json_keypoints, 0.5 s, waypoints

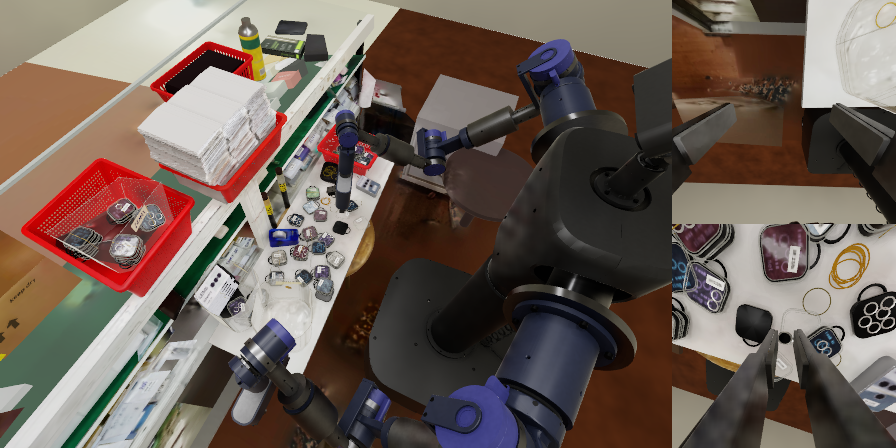R 483 -133 60, 0 9 -100, 31 -95 -9, 15. L 412 474 121, 1 0 -100, -1 -100 0, 90. Camera 235 488 1030, 21 -48 -85, -92 -40 0
{"right": {"points": [482.8, -144.3, 179.5, 477.6, -116.7, 61.5, 488.4, -149.5, 58.5]}, "left": {"points": [410.9, 474.5, 241.2, 411.6, 419.4, 121.3, 412.4, 529.2, 121.1]}}

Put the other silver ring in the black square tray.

{"right": {"points": [533.6, -205.8, 183.4, 521.8, -191.3, 63.9, 545.6, -209.7, 63.1]}}
